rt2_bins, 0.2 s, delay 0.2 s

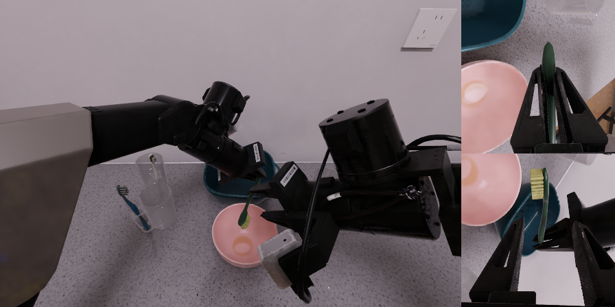R 314 -19 227, 49 58 -65, 38 53 76, 41. L 424 -31 176, 24 -65 -72, -11 -76 64, 11. Camera 114 36 495, 77 -1 -64, -1 -100 0

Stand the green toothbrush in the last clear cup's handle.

0 131 132 124 128 128 128 142 128 128 128 128 128 128 255
